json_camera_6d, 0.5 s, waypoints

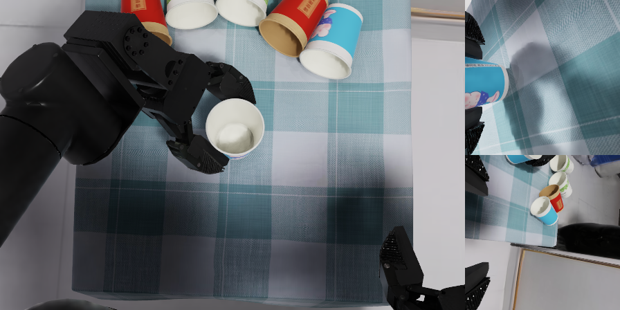R 226 68 762, -8 -67 74, 99 -12 0, 82. L 5 -23 918, 56 42 71, 42 -89 19, 61. Camera 932, 0 -22 -98
{"right": {"position": [0.226, 0.068, 0.762], "rotation": [-0.086, -0.737, -0.671, 0.993, -0.120, 0.005], "gripper": 0.082}, "left": {"position": [0.005, -0.023, 0.918], "rotation": [-0.711, -0.195, 0.676, 0.424, -0.885, 0.191], "gripper": 0.061}}

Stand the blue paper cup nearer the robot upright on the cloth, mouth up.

{"right": {"position": [0.226, 0.068, 0.762], "rotation": [-0.086, -0.737, -0.671, 0.993, -0.120, 0.005], "gripper": 0.082}, "left": {"position": [0.003, -0.023, 0.922], "rotation": [-0.714, -0.197, 0.672, 0.426, -0.884, 0.194], "gripper": 0.055}}
